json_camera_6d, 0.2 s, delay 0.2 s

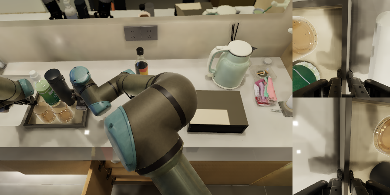R -309 21 1020, -21 33 92, -98 -9 -19, 14. L -584 31 1025, 29 32 90, -95 15 26, 13. Camera 864, -4 -57 -82
{"right": {"position": [-0.309, 0.021, 1.020], "rotation": [-0.017, 0.940, -0.342, -0.977, -0.088, -0.194], "gripper": 0.014}, "left": {"position": [-0.584, 0.031, 1.025], "rotation": [0.054, 0.936, -0.348, -0.954, 0.151, 0.258], "gripper": 0.013}}

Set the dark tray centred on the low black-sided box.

{"right": {"position": [-0.310, 0.009, 1.001], "rotation": [-0.017, 0.940, -0.340, -0.976, -0.088, -0.197], "gripper": 0.000}, "left": {"position": [-0.585, 0.017, 1.008], "rotation": [0.055, 0.937, -0.344, -0.954, 0.150, 0.258], "gripper": 0.000}}
